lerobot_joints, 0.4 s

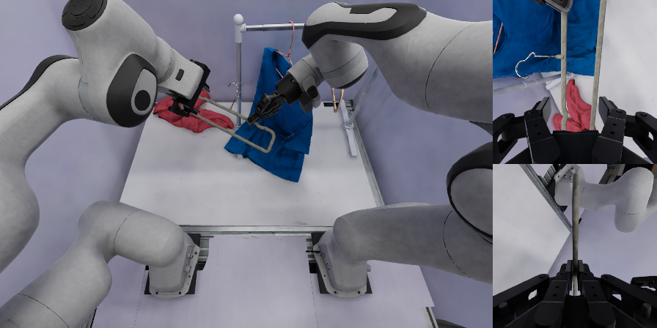R joints 9 -17 7 -138 61 97 87, 324 8 384, -37 78 -50, -46 32 83, 6. L joints -18 -57 -3 -154 -7 125 58, 341 158 449, 43 -23 -87, -75 45 -48, 57. Camera -107 23 865, 50 1 -87, 0 -100 -2
{"right_j1.pos": 8.8, "right_j2.pos": -17.2, "right_j3.pos": 7.5, "right_j4.pos": -138.2, "right_j5.pos": 61.3, "right_j6.pos": 96.7, "right_j7.pos": 86.8, "right_grip.pos": 7, "left_j1.pos": -18.3, "left_j2.pos": -57.1, "left_j3.pos": -2.7, "left_j4.pos": -153.7, "left_j5.pos": -7.3, "left_j6.pos": 125.3, "left_j7.pos": 57.8, "left_grip.pos": 68}

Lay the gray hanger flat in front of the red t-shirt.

{"right_j1.pos": 9.8, "right_j2.pos": -12.2, "right_j3.pos": 7.6, "right_j4.pos": -135.8, "right_j5.pos": 63.3, "right_j6.pos": 95.1, "right_j7.pos": 84.3, "right_grip.pos": 0, "left_j1.pos": -19.1, "left_j2.pos": -56.9, "left_j3.pos": -2.6, "left_j4.pos": -153.6, "left_j5.pos": -8.0, "left_j6.pos": 126.0, "left_j7.pos": 58.8, "left_grip.pos": 68}
